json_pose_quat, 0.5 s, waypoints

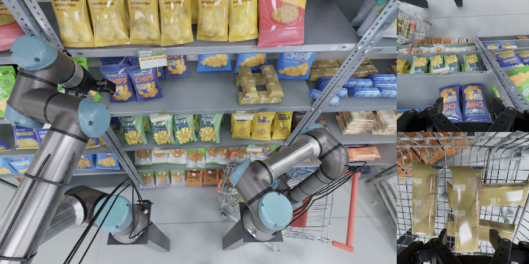R 261 -498 -645, -22 25 -94, -36 -92 -15, 76. L 366 331 309, 45 -2 -89, 2 100 -1, 88. Camera -160 -4 877, 53 -1 -85, -2 -100 1
{"right": {"position": [0.261, -0.498, -0.645], "rotation": [0.103, -0.971, 0.173, 0.131], "gripper": 0.076}, "left": {"position": [0.366, 0.331, 0.309], "rotation": [0.234, 0.011, 0.972, -0.007], "gripper": 0.088}}

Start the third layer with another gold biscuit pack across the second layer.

{"right": {"position": [0.266, -0.492, -0.686], "rotation": [0.104, -0.970, 0.165, 0.141], "gripper": 0.075}}
